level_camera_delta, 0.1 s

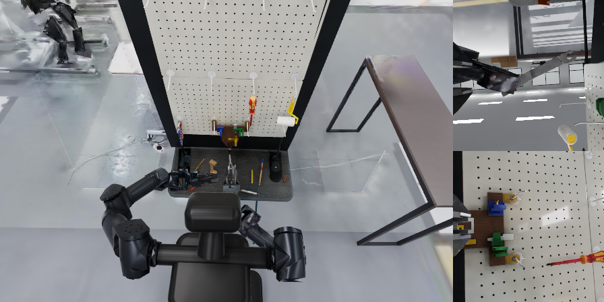R 28 1087 615, -2 -39 92, 100 3 3, 17. L -50 1102 572, 100 -7 3, -7 -100 -7, 24. Camera 1369, 0 83 55, 100 -1 0

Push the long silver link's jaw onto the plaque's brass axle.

R495502523493504499483 L491517493508495495501
